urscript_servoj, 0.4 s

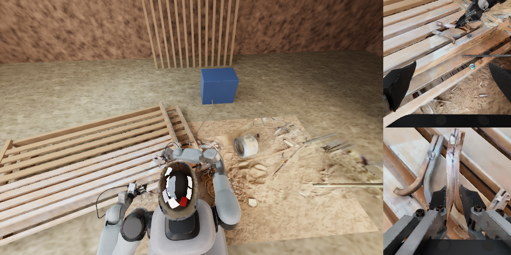R joints 15 88 -86 55 83 -18 -7, 581 206 263, 28 58 -77, 91 -42 1, 18. L joints 122 -65 -70 -136 -34 26 24, 302 327 436, 78 -23 -58, -28 -96 0, 92. Camera -100 -35 1562, 63 -4 -77, -7 -100 -1
servoj([0.2610, 1.5339, -1.5071, 0.9604, 1.4487, -0.3139, -0.1199]) # right
rq_move(206) # right
servoj([2.1214, -1.1305, -1.2247, -2.3722, -0.5928, 0.4540, 0.4264]) # left
rq_move(0) # left

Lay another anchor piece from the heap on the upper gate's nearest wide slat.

servoj([0.2235, 1.5494, -1.4786, 0.9154, 1.4153, -0.3139, -0.1332]) # right
rq_move(255) # right
